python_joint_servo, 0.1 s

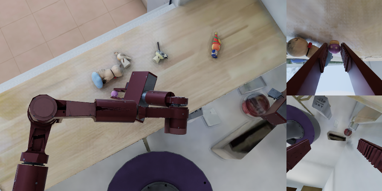R joints 155 -36 -112 -116 80 127 6, 317 -417 82, 0 1 -100, 63 -78 -1, 92. L joints -13 103 20 -82 -74 113 19, 439 112 44, 30 63 -72, -91 42 0, 24. Camera 224 45 1044, 19 -3 -98, -13 -99 0
right.servo_j([2.705, -0.627, -1.953, -2.026, 1.405, 2.222, 0.097])
right.gripper.move(0.092)
left.servo_j([-0.220, 1.801, 0.353, -1.436, -1.295, 1.968, 0.329])
left.gripper.move(0.024)

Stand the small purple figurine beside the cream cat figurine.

left.servo_j([-0.205, 1.803, 0.375, -1.426, -1.287, 1.947, 0.325])
left.gripper.move(0.017)
